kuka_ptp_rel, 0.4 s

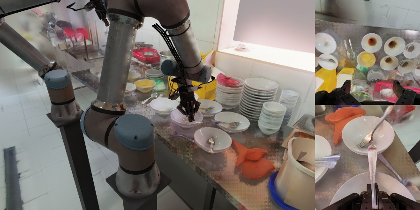R joints 100 -68 116 -122 -114 -53, 439 -196 60, -17 -43 -89, -92 38 -1, 9. L joints 73 -126 112 -103 -82 -16, 379 365 470, 48 0 -88, -3 100 -1, 88. Camera -281 -689 598, 61 63 -47, 72 -70 0

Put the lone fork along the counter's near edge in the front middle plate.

R: PTP_REL {A1 -0.07, A2 -0.21, A3 -0.31, A4 0.78, A5 0.10, A6 -0.11}
R: GRIP(23.9)
